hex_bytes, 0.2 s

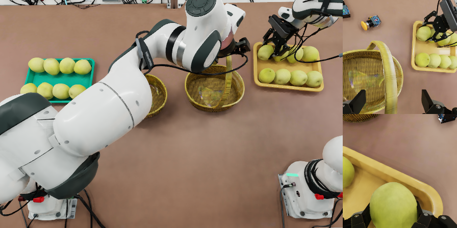R 476 903 670, -38 89 -25, -37 10 92, 70. L 209 654 465, 42 88 22, 90 -43 -3, 89. Camera 938, -1 94 35, 100 1 0

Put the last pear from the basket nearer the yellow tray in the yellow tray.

8078017FD7F67FD7FAA8F7D57A26BC800800800000
